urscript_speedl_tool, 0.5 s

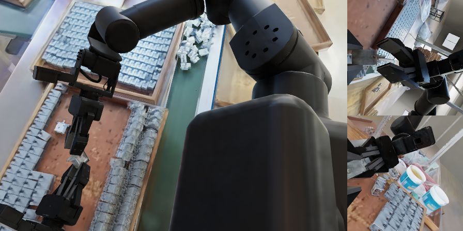R -239 575 181, -29 40 -87, -60 63 49, 39. L -228 606 133, 26 16 95, 87 -48 -15, 21. Camera 830, 0 91 42, 100 0 0

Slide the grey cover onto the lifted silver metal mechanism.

speedl(in_tool([-0.001, 0.000, 0.000, 0.31, 0.00, -0.31]), a=5) # right
rq_move(163) # right
speedl(in_tool([0.019, -0.011, -0.002, -0.39, -0.02, -0.14]), a=5) # left
rq_move(255) # left
